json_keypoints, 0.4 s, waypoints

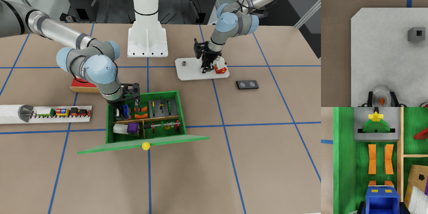R 529 -130 75, 0 0 -100, 100 6 0, 65. L 249 338 28, 0 0 -100, -100 -5 0, 34. Camera 804 7 707, -41 7 -91, 6 100 5
{"right": {"points": [528.6, -130.2, 194.6, 486.5, -132.6, 74.6, 571.1, -127.2, 74.7]}, "left": {"points": [249.8, 337.6, 147.9, 222.7, 336.1, 28.0, 276.3, 339.0, 27.8]}}

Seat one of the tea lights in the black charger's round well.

{"right": {"points": [502.3, -131.4, 288.5, 454.4, -103.1, 172.1, 548.5, -98.1, 172.8]}, "left": {"points": [276.5, 399.8, 242.4, 266.2, 399.3, 122.4, 286.2, 400.4, 122.3]}}
